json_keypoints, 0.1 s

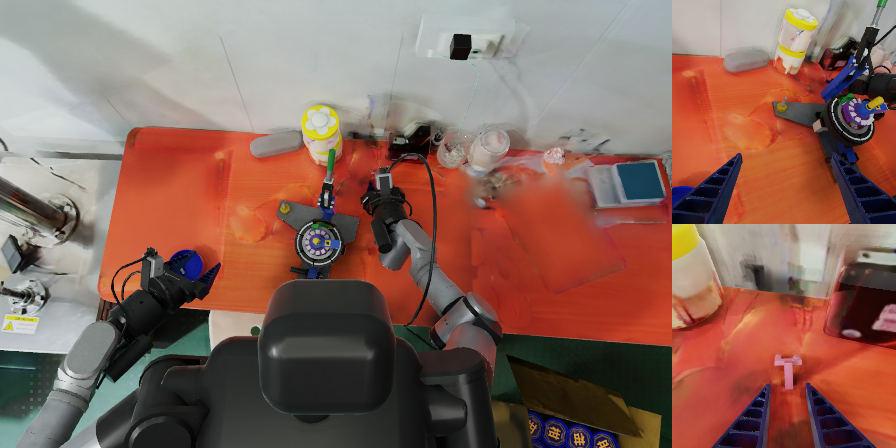R 571 -163 14, 86 15 -49, 17 -99 0, 32. L 293 268 212, 74 -54 -39, -44 -84 32, 79. Camera 41 -34 1244, 31 0 -95, -1 -100 0
{"right": {"points": [467.3, -180.4, 72.5, 566.3, -137.0, 14.3, 575.1, -188.2, 14.3]}, "left": {"points": [203.2, 332.8, 258.8, 270.7, 226.5, 227.5, 314.3, 309.4, 196.0]}}

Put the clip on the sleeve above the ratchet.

{"right": {"points": [472.5, -179.6, 71.5, 571.7, -136.4, 13.6, 580.4, -187.6, 13.6]}, "left": {"points": [203.3, 333.1, 258.8, 270.7, 226.6, 227.5, 314.6, 309.9, 195.9]}}
